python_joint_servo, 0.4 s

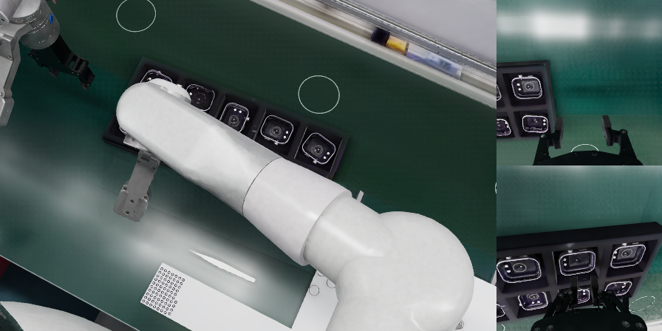R joints 73 -2 -102 -73 -31 -12 61, 393 148 66, 20 18 -96, -14 98 16, 16. L joints -87 62 105 -94 25 -51 -61, 388 328 127, 0 0 -100, -9 100 0, 49. Camera 171 -111 953, 25 13 -96, 46 -89 0
right.servo_j([1.269, -0.028, -1.775, -1.277, -0.534, -0.205, 1.066])
right.gripper.move(0.016)
left.servo_j([-1.525, 1.086, 1.839, -1.647, 0.442, -0.885, -1.066])
left.gripper.move(0.049)

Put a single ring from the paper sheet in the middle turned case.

right.servo_j([1.227, -0.049, -1.806, -1.212, -0.572, -0.214, 1.010])
right.gripper.move(0.012)
left.servo_j([-1.526, 1.086, 1.841, -1.647, 0.443, -0.885, -1.065])
